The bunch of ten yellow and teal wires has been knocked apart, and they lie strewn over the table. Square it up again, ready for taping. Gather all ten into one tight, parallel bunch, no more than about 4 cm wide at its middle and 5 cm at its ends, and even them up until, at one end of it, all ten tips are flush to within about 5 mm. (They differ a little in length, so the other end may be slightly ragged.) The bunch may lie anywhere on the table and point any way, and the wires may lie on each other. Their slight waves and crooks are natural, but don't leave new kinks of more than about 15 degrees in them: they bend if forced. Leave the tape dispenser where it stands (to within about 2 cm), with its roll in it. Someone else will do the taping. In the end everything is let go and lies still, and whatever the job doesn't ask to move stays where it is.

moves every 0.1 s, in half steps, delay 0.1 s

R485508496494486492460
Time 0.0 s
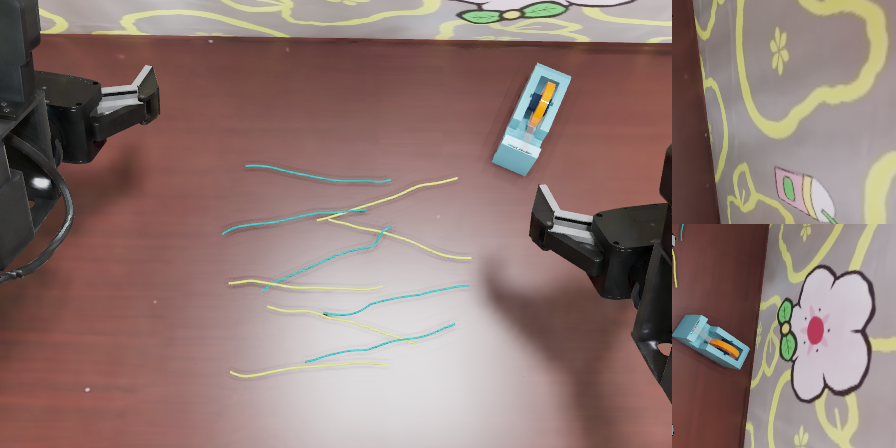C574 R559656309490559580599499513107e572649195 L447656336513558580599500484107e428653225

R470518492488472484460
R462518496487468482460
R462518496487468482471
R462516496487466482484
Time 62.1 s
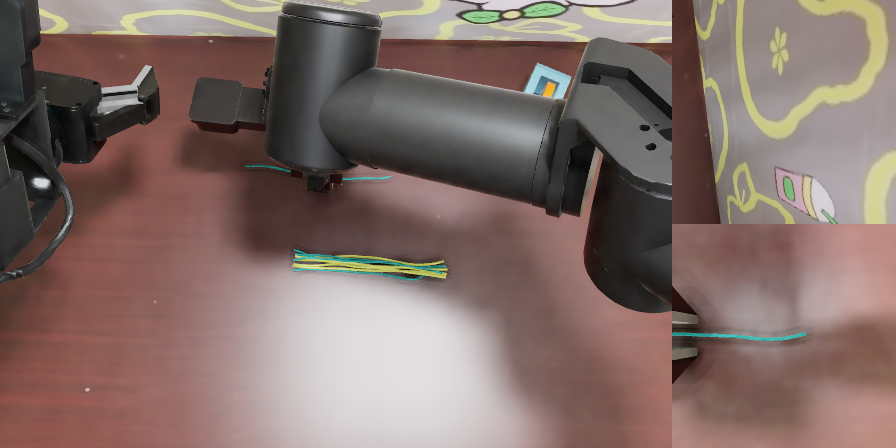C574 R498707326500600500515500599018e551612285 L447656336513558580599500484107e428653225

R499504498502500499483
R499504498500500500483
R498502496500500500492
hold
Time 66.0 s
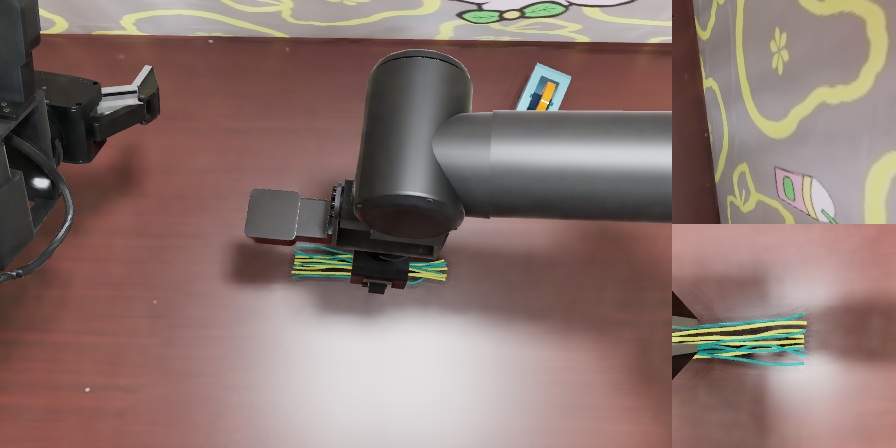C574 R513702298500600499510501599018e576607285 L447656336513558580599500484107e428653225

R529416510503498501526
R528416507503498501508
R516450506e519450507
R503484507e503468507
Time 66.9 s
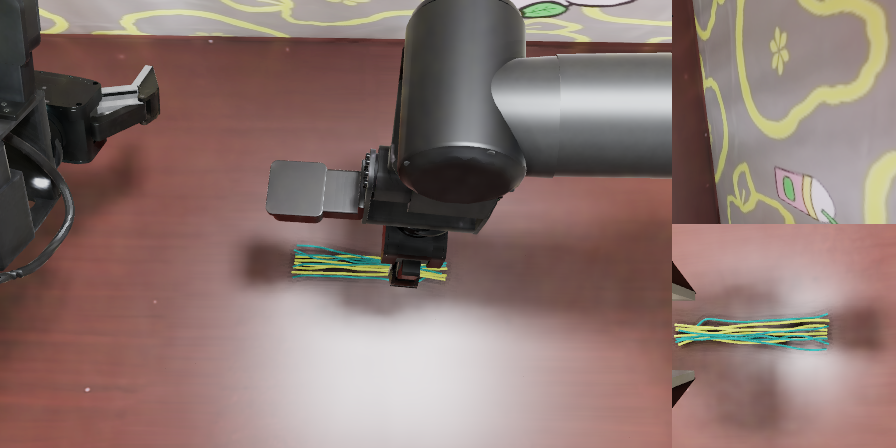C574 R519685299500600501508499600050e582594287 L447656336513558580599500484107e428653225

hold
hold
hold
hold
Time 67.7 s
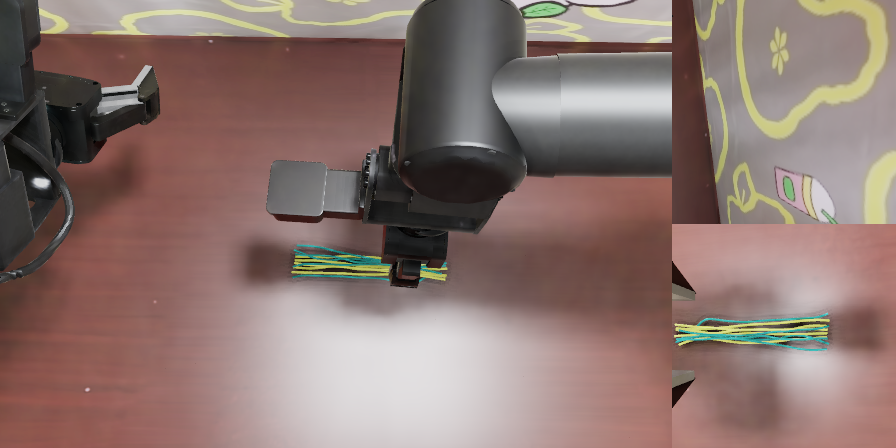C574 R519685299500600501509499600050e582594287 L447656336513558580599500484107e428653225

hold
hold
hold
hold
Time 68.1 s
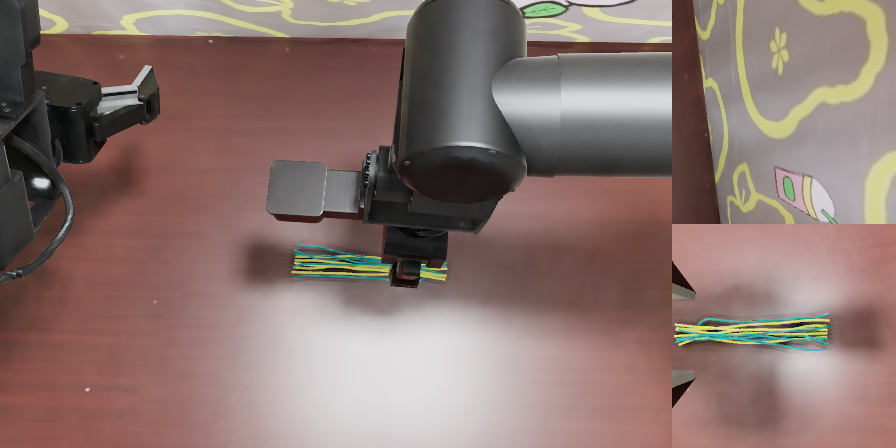C574 R519685299500600501509499600050e582594287 L447656336513558580599500484107e428653225

done
